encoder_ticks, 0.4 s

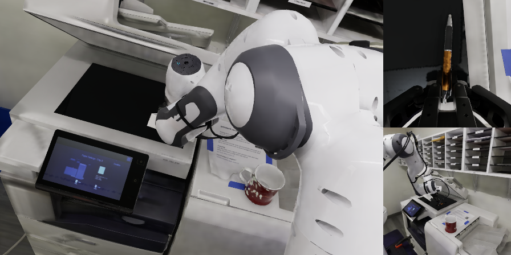R joints 23 27 -5 -120 -29 164 55, 618 206 38, 34 -6 -94, -18 -98 0, 15. Camera -75 240 727, 71 -9 -70, 9 -97 21
2313,2352,1988,680,1722,3916,2669,15

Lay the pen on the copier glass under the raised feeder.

2315,2391,2012,724,1724,3910,2626,0
